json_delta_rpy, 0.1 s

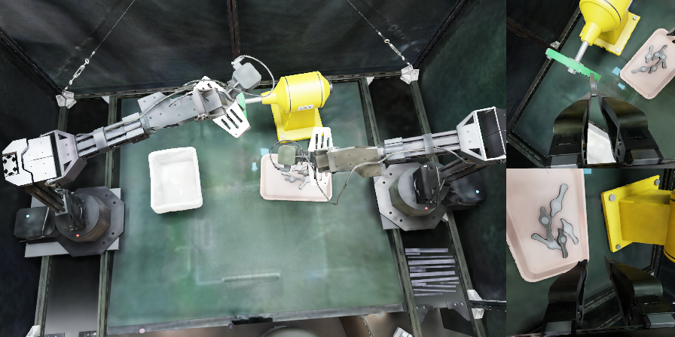R 123 -190 122, 42 5 -91, 91 -10 41, 24. L 200 19 276, 40 -30 -86, -78 -61 -15, 8. Camera -221 -6 1044, 32 -1 -95, -7 -100 -1

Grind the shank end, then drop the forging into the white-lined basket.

{"right": {"position": {"x": -0.9, "y": -2.3, "z": -2.5}, "rotation": {"roll": -0.3, "pitch": 2.7, "yaw": -0.9}, "grip": 0.40}, "left": {"position": {"x": -4.0, "y": -2.3, "z": -2.1}, "rotation": {"roll": 1.4, "pitch": -2.1, "yaw": 3.0}, "grip": 0.00}}
